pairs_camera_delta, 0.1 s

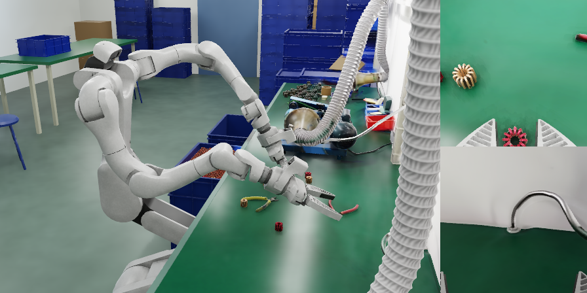R 370 195 1424, 91 42 9, -8 36 -93, 119. L 303 132 1842, 50 83 24, -10 34 -94, 37. Base. Camera 805, 0 -94 -34

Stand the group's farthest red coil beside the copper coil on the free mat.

R: position x=+0 y=+0 z=+0 | L: position x=+0 y=+9 z=+2 rotation rx=-0.1 ry=+0.0 rz=-0.1 grip=+1
